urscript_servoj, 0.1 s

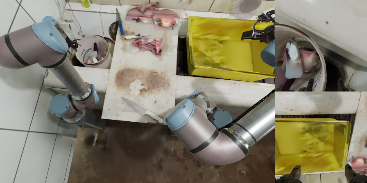R joints 44 -126 110 -93 -69 -40, 377 -502 424, 47 2 -88, 2 100 4, 88. L joints -59 -102 -127 -41 87 5, 453 545 25, 2 -5 -100, -46 89 -5, 46. Camera -147 5 1063, 30 2 -95, 10 -100 1
servoj([0.7671, -2.1945, 1.9211, -1.6312, -1.2080, -0.7012]) # right
rq_move(0) # right
servoj([-1.0228, -1.7834, -2.2204, -0.7216, 1.5244, 0.0877]) # left
rq_move(122) # left

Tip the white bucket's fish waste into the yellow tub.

servoj([-1.0296, -1.8269, -2.2324, -0.6659, 1.5247, 0.0800]) # left
rq_move(123) # left
